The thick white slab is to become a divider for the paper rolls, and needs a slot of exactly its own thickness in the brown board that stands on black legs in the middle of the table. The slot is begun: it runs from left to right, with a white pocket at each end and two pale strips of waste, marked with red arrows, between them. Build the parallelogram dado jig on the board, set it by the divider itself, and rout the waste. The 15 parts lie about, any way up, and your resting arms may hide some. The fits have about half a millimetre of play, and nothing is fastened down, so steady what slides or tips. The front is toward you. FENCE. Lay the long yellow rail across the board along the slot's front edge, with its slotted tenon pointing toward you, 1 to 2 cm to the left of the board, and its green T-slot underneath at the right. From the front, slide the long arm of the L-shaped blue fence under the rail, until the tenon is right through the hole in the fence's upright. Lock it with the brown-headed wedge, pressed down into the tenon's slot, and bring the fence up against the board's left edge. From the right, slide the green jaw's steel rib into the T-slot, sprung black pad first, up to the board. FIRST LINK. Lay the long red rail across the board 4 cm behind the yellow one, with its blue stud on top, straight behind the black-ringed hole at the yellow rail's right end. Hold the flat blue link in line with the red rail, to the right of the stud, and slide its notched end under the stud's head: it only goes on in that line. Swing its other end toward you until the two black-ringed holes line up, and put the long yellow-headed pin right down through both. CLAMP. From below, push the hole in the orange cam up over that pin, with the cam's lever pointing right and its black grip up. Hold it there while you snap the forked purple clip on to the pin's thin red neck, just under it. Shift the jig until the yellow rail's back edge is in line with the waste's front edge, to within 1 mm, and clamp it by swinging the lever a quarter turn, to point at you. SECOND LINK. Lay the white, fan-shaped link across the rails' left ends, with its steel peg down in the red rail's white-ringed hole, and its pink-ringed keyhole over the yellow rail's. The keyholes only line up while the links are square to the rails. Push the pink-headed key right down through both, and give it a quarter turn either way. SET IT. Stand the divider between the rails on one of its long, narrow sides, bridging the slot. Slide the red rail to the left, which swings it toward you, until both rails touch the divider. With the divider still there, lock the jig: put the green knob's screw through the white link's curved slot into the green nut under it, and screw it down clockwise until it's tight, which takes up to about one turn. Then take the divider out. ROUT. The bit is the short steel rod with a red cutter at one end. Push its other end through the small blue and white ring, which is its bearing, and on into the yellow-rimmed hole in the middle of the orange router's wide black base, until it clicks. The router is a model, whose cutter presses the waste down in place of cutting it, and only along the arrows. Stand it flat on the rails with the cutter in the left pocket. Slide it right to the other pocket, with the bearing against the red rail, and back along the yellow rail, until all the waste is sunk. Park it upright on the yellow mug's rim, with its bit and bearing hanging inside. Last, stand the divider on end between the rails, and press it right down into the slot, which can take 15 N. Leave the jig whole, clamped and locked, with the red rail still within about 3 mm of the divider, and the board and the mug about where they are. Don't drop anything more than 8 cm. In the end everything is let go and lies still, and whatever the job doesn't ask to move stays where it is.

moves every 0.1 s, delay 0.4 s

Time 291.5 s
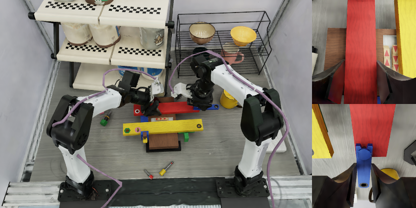C558 R547716376482598502498498600024 L505718377586550506507498400050

R497497494501529499490 L496512496497498504490
R497497493501529499490 L497512496497498503490
R497498494502530499490 L497512496497499503490
R496498494502530499490 L497512497497499503490
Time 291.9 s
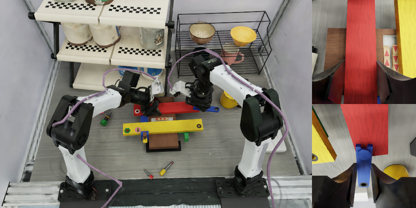C558 R547716375485599504515499599024 L505718377586550506507498400050

R496498494502530500490 L497512496497498504490
R495498494502530500490 L497511497497498503490
R495498494502531500490 L497512497497498503490
R494498494502531500490 L497512497497498503490
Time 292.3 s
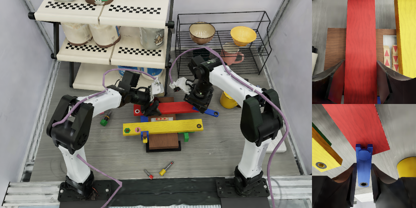C558 R546716374487599506541499591024 L505718377586550506507498400050

R494499494502531500490 L496512496497498503490
R494499495502531500490 L496512496497498504490
R494499495502531500490 L496512496496499504490
R493499495501531500490 L496512496496499504490
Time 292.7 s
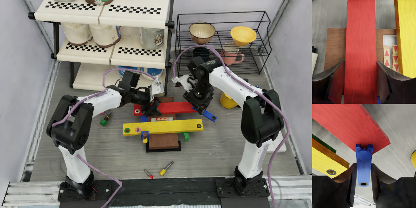C558 R545716373490599509564499577024 L505718377586550506507498400050

R493499496501531500490 L497512496497498503490
R493499496502531500490 L497511496497499503490
R492499496502531500490 L497512497497498503490
R492499497502531500490 L497512496497498504490
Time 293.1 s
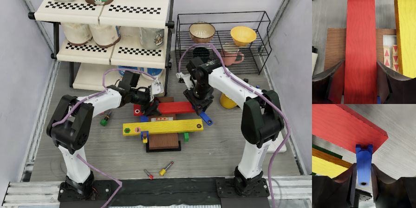C558 R544716372494599512583498556023 L505718377586550506507498400050

R492499497502531500490 L497512496497498503490
R494499498503523500490 L496512496497498504490
R495500498504515500490 L497512496497498503490
R497500499504508500490 L496512496497498504490
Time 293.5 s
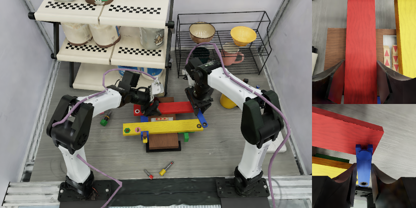C558 R543716371498599513595498531023 L505718377586550506507498400050

R498500499504505500490 L497512497497498503490
R498500499503503500490 L496512496497498504490
R498500499503502500490 L497512496497498503490
R498500499503502500490 L497512496497499504490
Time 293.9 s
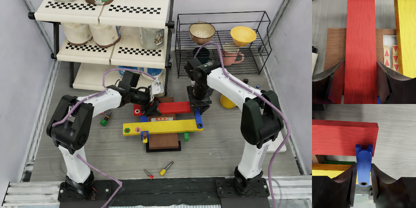C558 R542716371501599513599497511024 L505718377586550506507498400050

R498500499503502500490 L497512496497498503490
R498500499503502500490 L496512496497498504490
R498500499503502500490 L497512497497498503490
R498500499503502500490 L496512496497498504490
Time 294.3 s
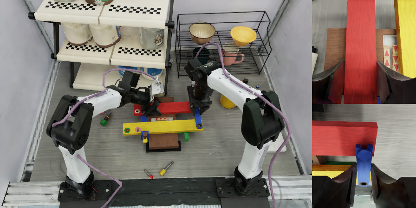C558 R542716371501599514600497509024 L505718377586550506507498400050

R498500499503502500490 L497512496497499503490
R498500499503502500490 L496512496497498504490
R498500499 L497512497497498503490
R498500499 L497512497497498503490
R498500499501501500514 L497512497497498503490
R499500500500500500512 L496512496497498504490
R499500500500500500511 L496512496496498504490
R506499503502501498500 L496512496496498504490
R512495507505502496500 L497512497497498503490
R513495508505502496500 L497512497497498503490
R512495508505502496500 L497512496497498503490
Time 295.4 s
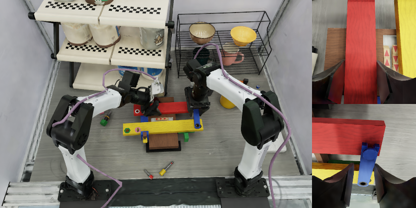C558 R539717370498599512599501511035 L505718377586550506507498400050

R512495507505502496500 L496512496497498504490
R510495506504502496500 L496512496496498504490
R509495505504502497500 L496512496496498504490
R507494504503501498500 L497512497497498503490
R505495503 L497512496497499503490
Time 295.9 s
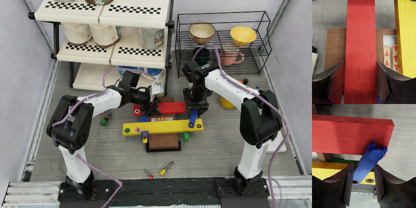C558 R538718369497599511599502511035 L505718377586550506507498400050

R502498502 L497512496497498503490
R500500500 L497512496497498504490
L497512496497498504490
L496512496497498504490
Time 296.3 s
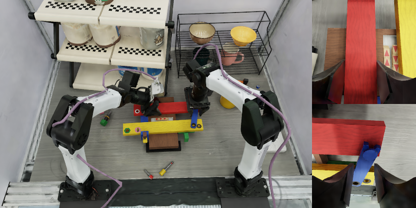C558 R540717370500599514599499510035 L505718377586550506507498400050

R500500499499500500465 L497511497497499503490
R501500500499500500465 L497512497497498503490
R501500500499500500475 L497512496497498504490
R500500499499500500475 L497512497497498504490
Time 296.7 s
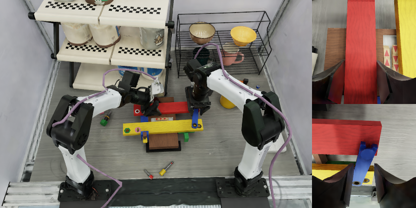C558 R541716371500599515600498510035 L505718377586550506507498400050

R500500499499500500475 L496512496497498504490
L497512497497498503490
L497511497497499503490
L497512497497498503490
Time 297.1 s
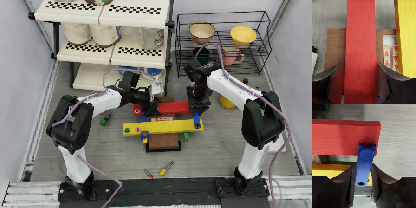C558 R541716371501599515600498509025 L505718377586550506507498400050

L497512496497498504490
L497512496497498504490
L496512496497498504490
L497511497497499503490
L497512497497499503490
L497512497497498504490
L497512496497498504490
L497512497497498503490
R501500500500499501490 L497511497497498503490
L497511497497498503490
R502501500500498500490 L496512496497498504490
L496512496497498504490
L496512496497498504490
L497512497497498503490
L497512497497498503490
L497512496497499503490
L496512496497498504490
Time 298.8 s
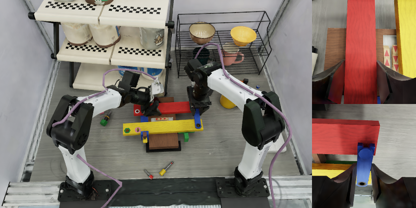C558 R541716371500599514600498510024 L505718377586550506507498400050

L496512496497498504490
L497512497497498504490
L497511497497498503490
L497512497497498503490
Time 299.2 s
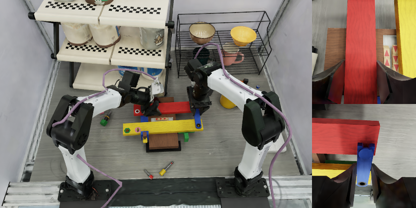C558 R541716371500599514599498511024 L505718377586550506507498400050

L497512497497498504490
L497512496497499504490
L496512496497498504490
L497511497497498503490
R501501500 L497512497497498503490
L497512497497498504490
L497512496497498504490
L496512496497498504490
L497512497497498503490
L497512497497498503490
L497512496497498503490
L496512496497499504490
L496512496496499504490
L496512496496498504490
L497512497497498503490
L497511496497499503490
L497512497497498504490
L497512496497498504490
R501500500500499500517 L497512497497498504490
R501500500500499500517 L497512497497498503490
R501500500500499500516 L497512497497498503490
R498498501 L497512497497498503490
R497497501 L496512496497498504490
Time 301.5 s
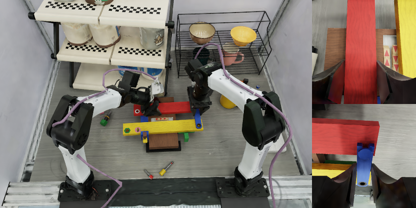C558 R541716371500599514599498511024 L505718377586550506507498400050

R497497501 L496512496496498504490
R497497501 L496512496496498504490
R497497501 L497511497497498503490
R498497501 L497512497497498503490
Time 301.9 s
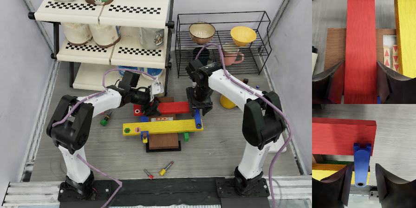C558 R542717370500599514599498511040 L505718377586550506507498400050

R498497502 L497512497497498504490
R498497502 L497512496497498504490
R498497502 L496512496497498504490
R498497502 L497511497497498503490
R498497502 L497512497497498503490
R498498502 L497512497497498504490
R499498501 L497512496497498504490
L496512496497498504490
L497511497497498503490
L497512497497498503490
L497512496497499504490
R500478499500500500507 L497512496497498504490
R501458497501501501507 L496512496497498504490
R500433499503501502505 L497512497497498503490
R501422496503500502500 L497511497497498503490
R492426482502489499500 L497511496497498503490
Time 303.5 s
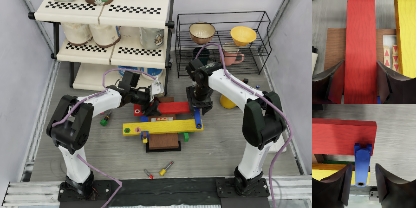C558 R542716371500599514599498511041 L505718377586550506507498400050

R484437468500478495500 L496512496497498504490
R472464451497463490500 L496512496497498504490
R466482445497453486500 L496512496497498504490
R466501446498449483500 L497512497497498503490
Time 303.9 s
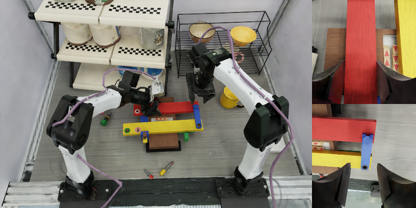C558 R540694375495597525599502512046 L505718377586550506507498400050

R467506450500447483500 L497512496497499503490
R468509454502446484500 L497512497497498504490
R468510456504446485500 L496512496497498504490
R469513456505445485500 L497511497497498503490
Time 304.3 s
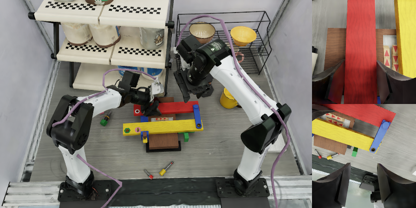C558 R528678363488596527589498545046 L505718377586550506507498400050

R470516455505445485500 L497512497497499503490
R473520454506445484500 L497512496497499503490
R474522454506445484500 L497512496497498504490
R474526452507445485500 L497511497497498504490
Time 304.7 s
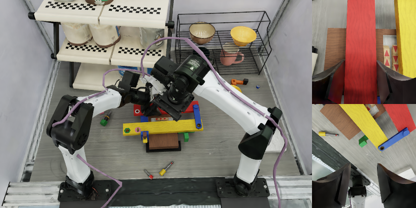C558 R516678346485596524551487585046 L505718377586550506507498400050

R474528451507445485500 L497512497497498504490
R476540450506447482500 L497512497497498503490
R477549451505448480500 L497511497497498503490
R484572467501462476500 L497511497497498503490
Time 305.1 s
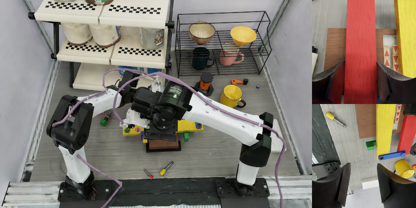C558 R507681328483596520496479598046 L505718377586550506507498400050

R491590482499475472500 L496512496497498504490
R499596497498488474500 L496512496497498504490
R504594502497494478500 L496512496497498504490
R506578503497497487500 L497512496497498504490
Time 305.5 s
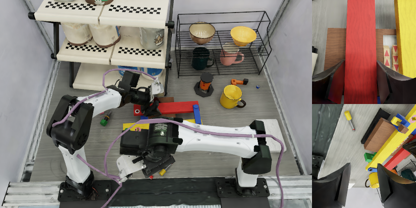C558 R501688310486597517444478580046 L505718377586550506507498400050

R506565504498499493500 L497512496497499503490
R504544504498500497500 L497511497497498503490
R503529503498501497500 L497512497497498504490
R504520502498500496500 L497512497497498504490
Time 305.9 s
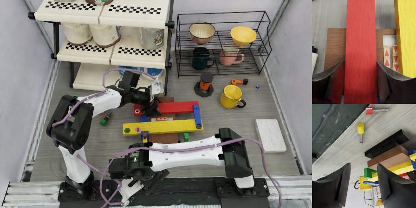C558 R500713307507598516429493570046 L505718377586550506507498400050

R507518501498501495500 L497512497497498504490
R510518501498501493500 L497511497497498503490
R511517501498501493500 L497512497497498503490
R511516501498501493500 L497512496497498504490
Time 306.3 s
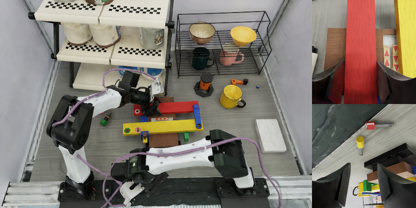C558 R499722308506598516428493569046 L505718377586550506507498400050

R509511499499500495500 L497512496497498504490
R504504499 L496512496497498504490
L496512497497498503490
L497512497497498503490
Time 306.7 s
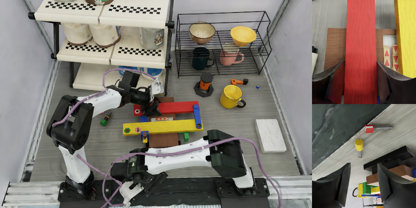C558 R500725308508598516428494569046 L505718377586550506507498400050

L497511497497499503490
L496512496497498504490
L496512496497498504490
L497512497497498504490
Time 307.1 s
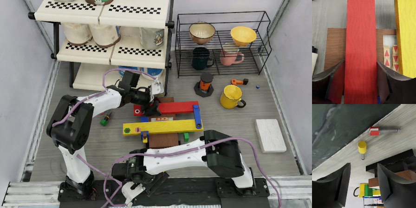C558 R501727309511598515428497570046 L505718377586550506507498400050

R501507499 L497512497497498503490
R501514498 L497512497497498503490
R501516498 L497512496497498504490
R500516499 L496512496497498504490
R498515500 L496512496497499504490
R499516500 L497512496497499503490
R499514500500499501500 L497512497497498503490
R499513501 L497512496497498504490
R499512501 L497512496497498504490
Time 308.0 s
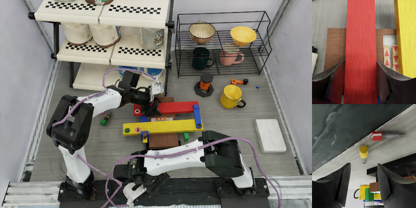C558 R502731308511598515428497570046 L505718377586550506507498400050

R499512501 L496512496497498504490
R499512501 L497511497497498503490
R500509501 L497512497497498503490
R499506501 L497512497497498504490
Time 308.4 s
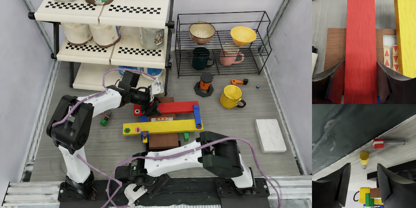C558 R502734308511598515428497569046 L505718377586550506507498400050

R499504500 L496512496497498504490
R500503500 L496512496497498504490
R500503500 L497512497497498503490
R500503500 L497512497497498503490
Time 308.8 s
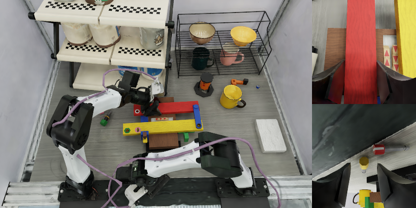C558 R502736308510598515427497569046 L505718377586550506507498400050

R501503500 L497512497497498504490
R501502500 L496512496497498504490
L496512496497498504490
L497512497497498503490
L497512497497498503490
L497512496497498504490
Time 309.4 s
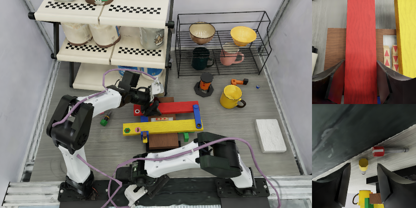C558 R502737308510598515427497569046 L505718377586550506507498400050

L496512496497498504490
R500500500500500500460 L496512496497498504490
R500500500500500500460 L497512497497498503490
R500500500500500500466 L497512497497498503490
R500500500500500500485 L497512496497498504490
R500500500500500500485 L496512496497499504490
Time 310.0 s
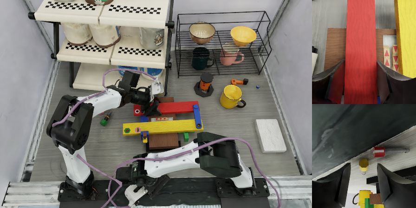C558 R502737308510598515427497569040 L505718377586550506507498400050

R500500500500500500485 L496512496496498504490
L497511497497498503490
L497512497497498504490
L497512496497498504490
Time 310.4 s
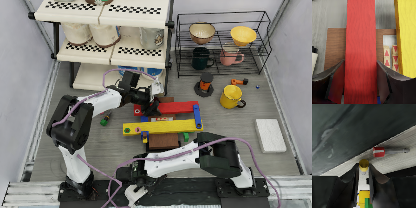C558 R502737308510598515427497569016 L505718377586550506507498400050

L497512497497498503490
L497512497497498503490
L497511497497498503490
L496512496497498504490
L496512496496498504490
L496512496497498504490
L497512496497498503490
L497512496497498503490
L497512496497499504490
L496512496496498504490
L498507498498499502517
L500501500500500500517
L500501500500500500516
L499503501
L498503503
L499503503
L499503503
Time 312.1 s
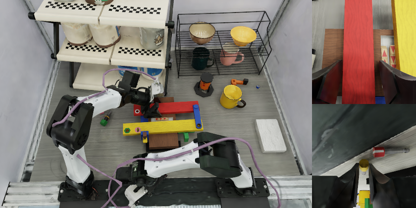C558 R502737308510598515427497569016 L505717376587549504506497400064

L498503503
L498503503
L498503503
L498503503
L499503503
L499503503
L498503503
L498503503
R498486501500501502490 L498503504
R496472501500501505490 L496503505
R495450503501502509490 L496503505
R494429505502504513490 L497503504
R494410519508514523490 L498503503
R498402532513524530490 L498503503
R510408545517534532490 L489488504503498501500
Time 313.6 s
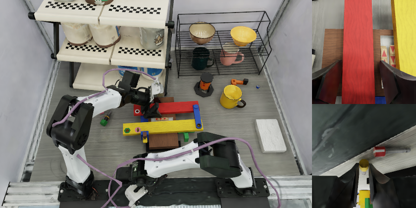C558 R503737308510598515427497569016 L505717376587549504506497400065

R516414552520541533490 L482473504505498500500
R518436553520544529490 L471467501498496504500
R518454552520545525490 L461461499490492508500
R512472538515534517490 L470462501492493506500
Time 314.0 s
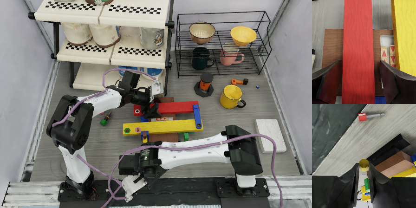C558 R501715312492598519437480575016 L505717376587549504506497400065

R506483524511523512490 L485464502498497502500
R501488512508512509490 L498465503505500497500
R499489508506508507490 L503465505508501495500
R498489507505505507490 L504465507509501494500
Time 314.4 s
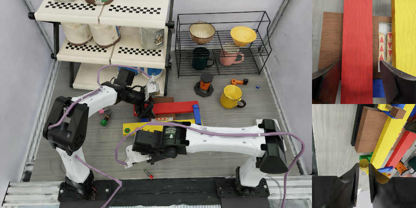C558 R506698326480590539476457587016 L496717375582557503511488401065

R497487507505504507490 L505465508509501494500
R497488506504503506490 L506466511510501493500
R498491504503502505490 L507469513510501493500
R499495503502501502490 L506478511508501494500
